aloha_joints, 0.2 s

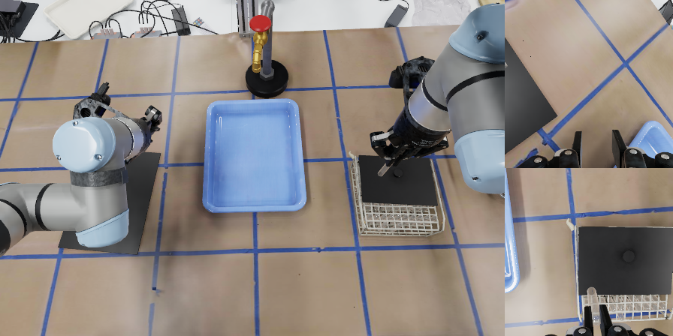R joints 85 -97 112 -107 -90 -2, 442 -275 232, 0 0 -100, -4 -100 0, 10. L joints -92 -98 -127 -11 92 -54, 564 233 156, 55 1 -84, 67 -61 43, 31. Camera 176 -17 806, 41 2 -91, -2 -100 -3
[-1.603, -1.717, -2.225, -0.184, 1.604, -0.937, 0.35, 1.491, -1.686, 1.961, -1.865, -1.575, -0.039, 0.12]

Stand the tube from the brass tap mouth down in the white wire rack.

[-1.426, -1.759, -2.019, -0.696, 1.544, -1.105, 0.35, 1.293, -1.889, 2.197, -1.905, -1.569, -0.221, 0.00]
